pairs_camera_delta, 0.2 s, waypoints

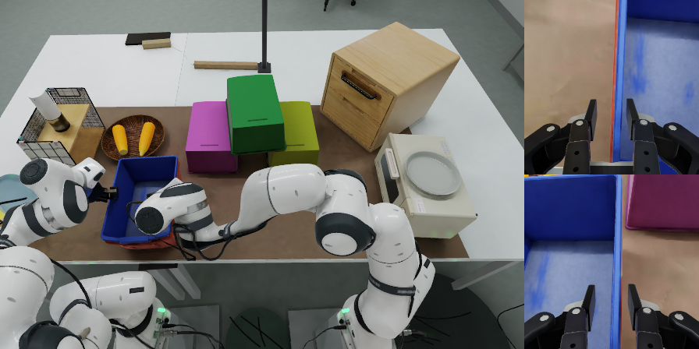R -314 64 1068, -14 -13 98, 99 -4 14, 34. L -525 83 1055, 4 26 96, 99 -14 -1, 34. Camera 1078, 0 -56 -83

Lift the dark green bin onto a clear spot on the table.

R: position x=+15 y=-16 z=-47 rotation rx=+0.0 ry=-1.9 rz=+0.8 grip=-1 | L: position x=+2 y=-12 z=-26 rotation rx=-1.0 ry=+0.0 rz=-0.1 grip=+1
